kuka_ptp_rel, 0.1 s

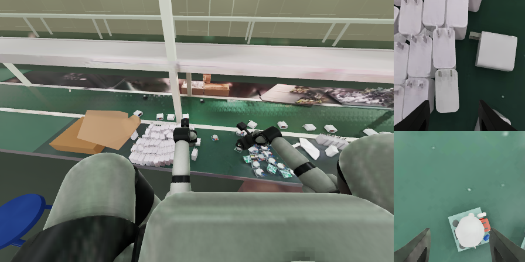R joints -4 36 -14 -108 6 56 -30, 544 -203 71, 43 30 -85, 58 -81 1, 49. L joints 16 -10 -10 -122 -12 77 5, 526 120 105, 56 2 -83, 4 -100 1, 41. Torso joints 680. Base. Camera 62 59 669, 70 0 -72, 1 -100 0

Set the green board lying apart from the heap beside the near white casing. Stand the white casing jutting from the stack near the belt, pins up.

R: PTP_REL {A1 0.03, A2 0.44, A3 0.00, A4 -0.21, A5 0.45, A6 -0.10, A7 0.00}
R: GRIP(50.3)
L: PTP_REL {A1 0.00, A2 0.00, A3 0.01, A4 0.00, A5 0.69, A6 -0.13, A7 0.42}
L: GRIP(42.3)
